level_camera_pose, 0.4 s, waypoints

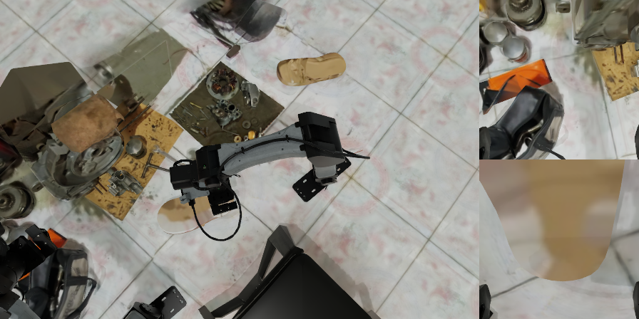R -55 947 159, 5 99 -14, -29 15 94, 98. L -462 732 5, -31 87 38, 78 1 62, 98. Camera 1036, 0 96 27, 100 0 0
R486737290505599486471515594098 L384683251469587538578501562098

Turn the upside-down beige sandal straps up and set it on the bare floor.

R488746288509598481468521592098
